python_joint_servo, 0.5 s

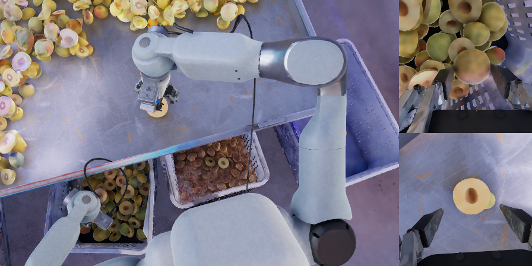R joints -126 -80 93 83 29 0 -68, 486 58 486, 6 9 -99, 47 88 10, 85. L joints 75 -20 1 -110 53 -8 67, 228 414 139, 0 20 -98, -66 74 15, 54. Camera 84 31 1438, 26 -7 -96, -26 -96 0
right.servo_j([-2.196, -1.400, 1.621, 1.444, 0.505, 0.001, -1.189])
right.gripper.move(0.085)
left.servo_j([1.310, -0.352, 0.025, -1.922, 0.926, -0.135, 1.163])
left.gripper.move(0.054)

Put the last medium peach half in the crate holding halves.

right.servo_j([-2.210, -1.400, 1.636, 1.437, 0.495, 0.001, -1.197])
right.gripper.move(0.086)
left.servo_j([1.310, -0.355, 0.033, -1.917, 0.928, -0.140, 1.163])
left.gripper.move(0.051)
